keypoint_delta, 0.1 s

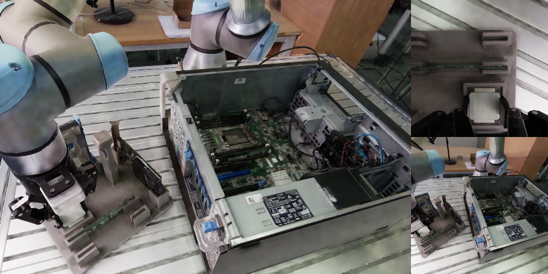R -205 483 245, 0 100 0, -71 1 -70, 41. Camera 512, 8 71 70, 99 -11 0

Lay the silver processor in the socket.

R500441500472501473528501528
